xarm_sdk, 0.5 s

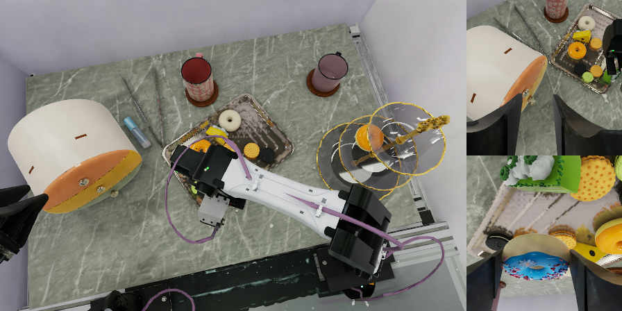R 281 -23 79, 3 -10 -99, 49 87 -7, 69. L 251 294 375, 76 -49 -42, -54 -84 0, 34. Camera 148 3 761, 25 -5 -97, -20 -98 0
right.set_servo_cartesian([280.8, -22.9, 78.8, -175.8, 4.6, 151.0])
right.set_gripper_position(674)
left.set_servo_cartesian([250.6, 293.7, 375.2, -179.9, -65.2, -32.7])
left.set_gripper_position(330)

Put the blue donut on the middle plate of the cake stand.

right.set_servo_cartesian([248.3, -94.8, 115.2, -170.4, 7.7, 146.0])
right.set_gripper_position(600)
left.set_servo_cartesian([250.8, 293.8, 375.0, -179.7, -65.2, -32.8])
left.set_gripper_position(339)
